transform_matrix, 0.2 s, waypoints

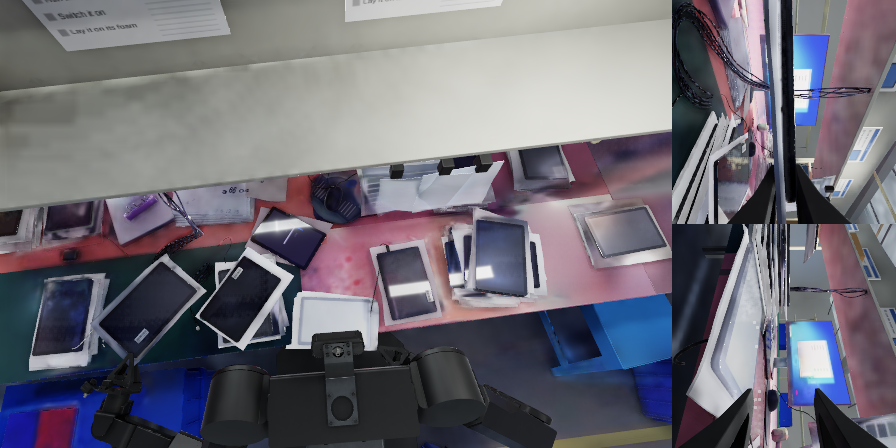R 94 -136 62, 54 84 2, -1 -2 100, 41. L 129 589 200, 98 -22 -1, 1 1 100, 12. Camera 65 -3 1262, 37 -2 -93, -8 -100 -1
right matrix: -0.841 -0.015 0.540 0.094 0.540 -0.018 0.841 -0.136 -0.003 1.000 0.023 0.062; gripper: 0.041
left matrix: 0.216 0.011 0.976 0.129 0.976 0.006 -0.216 0.589 -0.008 1.000 -0.009 0.200; gripper: 0.012

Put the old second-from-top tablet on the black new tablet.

right matrix: -0.817 0.000 0.577 0.078 0.577 -0.003 0.817 -0.157 0.001 1.000 0.003 0.042; gripper: 0.042
left matrix: 0.217 0.011 0.976 0.129 0.976 0.005 -0.217 0.589 -0.007 1.000 -0.010 0.200; gripper: 0.000
